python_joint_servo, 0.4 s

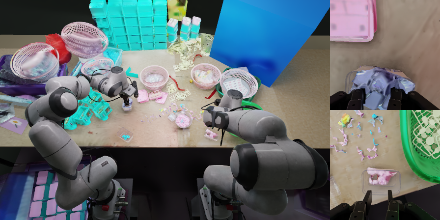R joints -8 -19 4 -164 3 145 12, 350 -331 129, 0 0 -100, -34 -94 0, 31. L joints 40 42 -46 -114 44 136 44, 594 256 34, -1 0 -100, -98 -21 1, 37. Camera -142 -14 1146, 52 0 -85, 0 -100 0
right.servo_j([-0.144, -0.326, 0.077, -2.865, 0.057, 2.536, 0.211])
right.gripper.move(0.031)
left.servo_j([0.707, 0.728, -0.811, -1.992, 0.770, 2.378, 0.777])
left.gripper.move(0.037)

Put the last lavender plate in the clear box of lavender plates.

right.gripper.move(0.030)
left.servo_j([0.710, 0.709, -0.814, -2.004, 0.767, 2.377, 0.774])
left.gripper.move(0.036)
